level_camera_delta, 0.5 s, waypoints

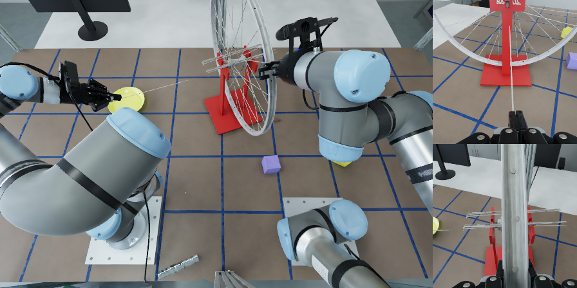R 142 451 472, -26 64 72, 94 0 34, 24. L -346 627 507, 77 56 30, 36 0 -93, 4. Camera 942, 0 89 46, 100 0 0

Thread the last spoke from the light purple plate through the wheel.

R500500500500500500476 L552449499501501498496
